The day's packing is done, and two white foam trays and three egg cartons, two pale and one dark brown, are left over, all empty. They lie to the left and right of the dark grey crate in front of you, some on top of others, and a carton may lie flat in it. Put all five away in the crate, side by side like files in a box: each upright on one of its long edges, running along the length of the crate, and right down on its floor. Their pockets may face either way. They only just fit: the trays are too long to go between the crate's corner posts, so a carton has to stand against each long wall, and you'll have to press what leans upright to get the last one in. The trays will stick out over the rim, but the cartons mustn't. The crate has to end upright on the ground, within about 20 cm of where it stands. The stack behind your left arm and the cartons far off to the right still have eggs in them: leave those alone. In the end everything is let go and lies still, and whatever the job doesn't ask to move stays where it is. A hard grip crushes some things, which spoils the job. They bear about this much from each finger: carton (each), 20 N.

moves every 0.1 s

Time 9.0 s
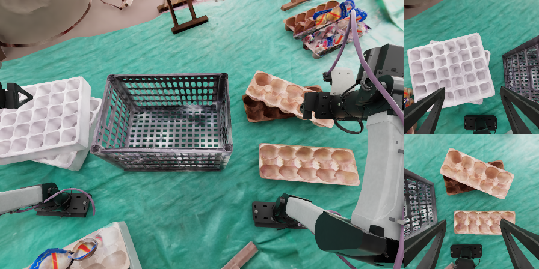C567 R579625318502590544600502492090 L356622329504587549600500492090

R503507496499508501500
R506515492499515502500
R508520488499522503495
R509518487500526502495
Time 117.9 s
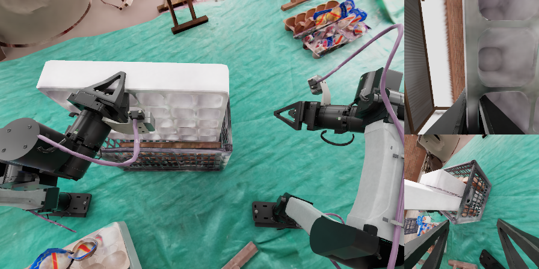C567 R550620312432559543572561531079 L456578313537500593495600502013

L500515506
L501518505
L501520505
L501523505499501499490
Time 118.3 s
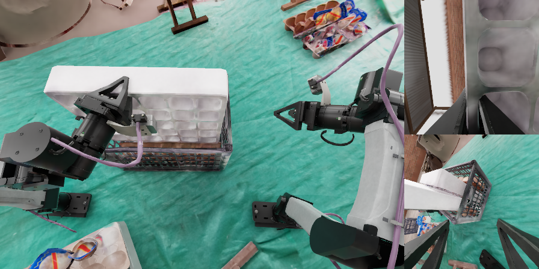C567 R550620312432559543572561531079 L456583314537501593495600501013

L501525505
L500533505
L501540504
L501546504
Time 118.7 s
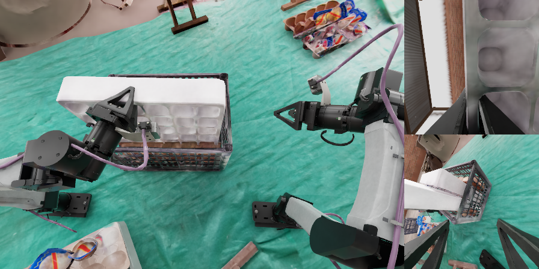C567 R550620312432559543572561531079 L456594314537502593495600500013

L502547504499500499490
L501532503
L501529503
L502530503
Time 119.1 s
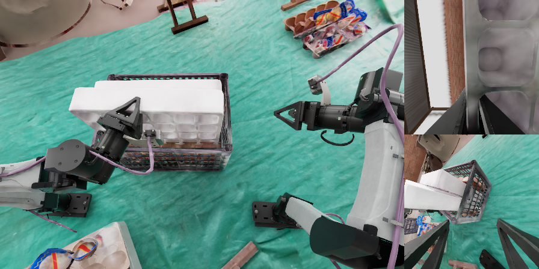C567 R550620312432559543572561531079 L455603314537502593496600500013

L502535504
L503528503
L504526504
L504525504
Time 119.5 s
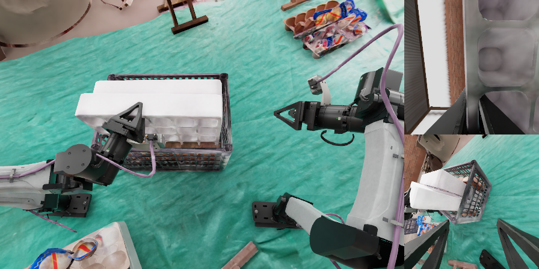C567 R550620312432559543572561531079 L455608315537501593497600500013

L503526504
L504526504
L504523504
L503521504499500501490
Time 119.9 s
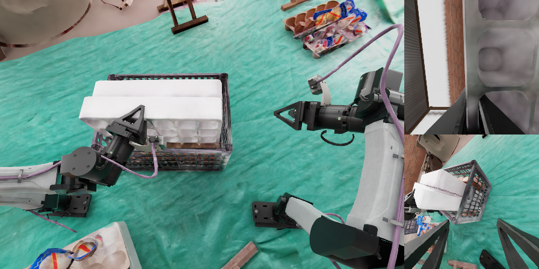C567 R550620312432559543572561531079 L455612315537501593497600500013

L503522504
L503523504
L503524504
L504521504
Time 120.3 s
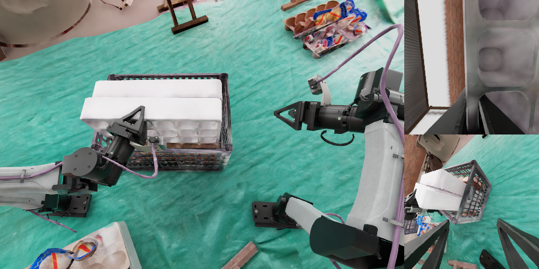C567 R550620312432559543572561531079 L455613315537501593498600500013

L504521504
L504521504498500502490
L504520504498500502490
L504520504498500502490
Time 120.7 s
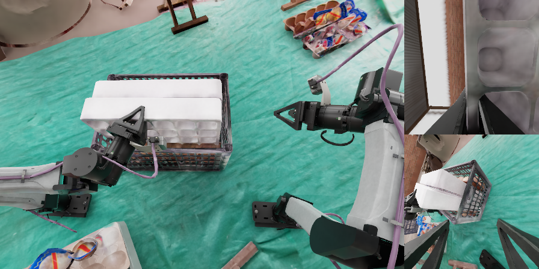C567 R550620312432559543572561531079 L455613315537501593498600500013

L504520504498500502490
L504519503498500502490
L502510501
L500505500
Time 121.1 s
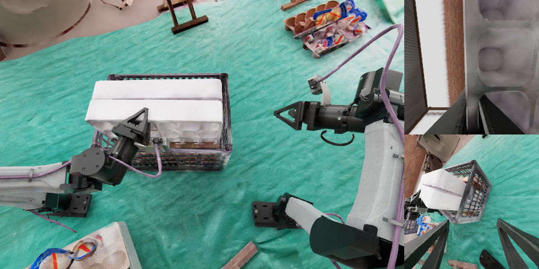C567 R550620312432559543572561531079 L456617316537502593497600499012

L500505500
L499504500
L499505500
L499505500
L499504500
L500504500
L499504500
L499504500
L500504500
L500504500500500501531
L499504500500500501531
L500503500500500502523
L500492500
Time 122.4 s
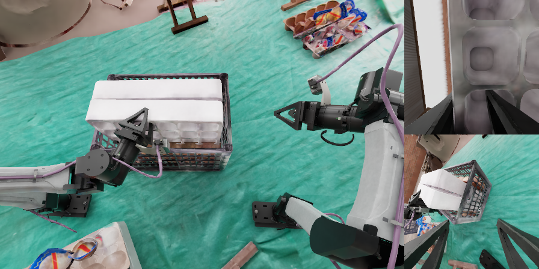C567 R550620312432559543572561531079 L456621316537504593497600497042

L500489500
L500489500
L500489500
L500490500
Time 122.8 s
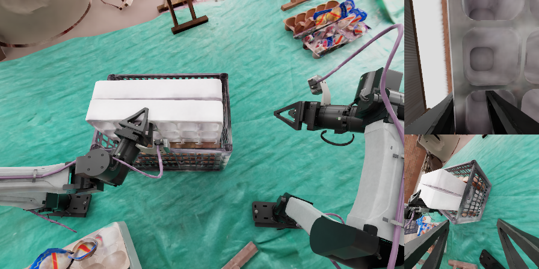C567 R550620312432559543572561531079 L456621316537504593495600497042

L498491496
L496493491
L493494487
L491495484
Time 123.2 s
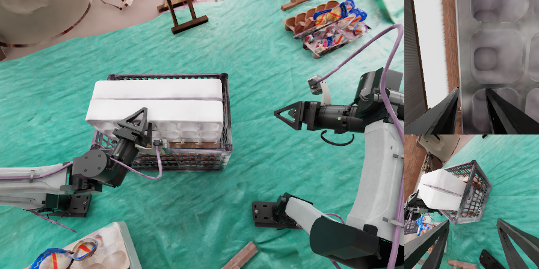C567 R550620312432559543572561531079 L456618314537503593496600498042

L490498481
L488502479
L486500477500502502500
L485495476500505502500
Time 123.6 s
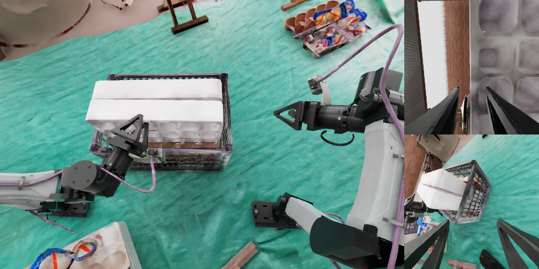C567 R550620312432559543572561531079 L454617309539503592497600499042

L485484475500510501500
L487479475500513502500
L492489482500511503500
L499501489500508505500
